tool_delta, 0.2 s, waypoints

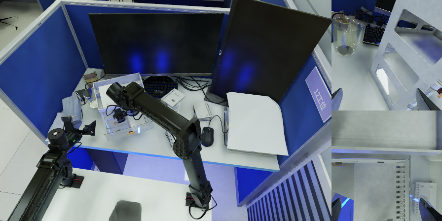R -138 714 555, 0 89 45, 93 -16 32, 88. L -386 801 563, 32 22 92, 91 -36 -23, 89. Camera 929, 0 78 62, 100 0 0

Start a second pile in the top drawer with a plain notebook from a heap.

R504509472499498499501 L500500500500500500500
